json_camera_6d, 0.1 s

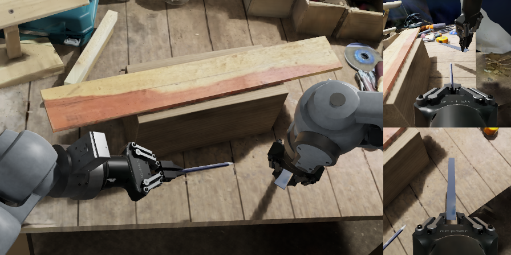R 167 94 934, -3 37 93, 87 46 -15, 21. L -18 76 888, 72 6 69, 28 89 -36, 6. Camera 856, 17 -59 -79
{"right": {"position": [0.167, 0.094, 0.934], "rotation": [0.488, -0.805, 0.337, 0.872, 0.464, -0.154], "gripper": 0.021}, "left": {"position": [-0.018, 0.076, 0.888], "rotation": [0.637, -0.456, -0.621, 0.280, 0.888, -0.365], "gripper": 0.006}}

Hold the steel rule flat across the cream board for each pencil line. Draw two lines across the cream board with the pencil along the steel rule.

{"right": {"position": [0.157, 0.121, 0.966], "rotation": [0.583, -0.745, 0.323, 0.812, 0.537, -0.227], "gripper": 0.000}, "left": {"position": [-0.042, 0.100, 0.925], "rotation": [0.528, -0.577, -0.623, 0.364, 0.816, -0.448], "gripper": 0.000}}
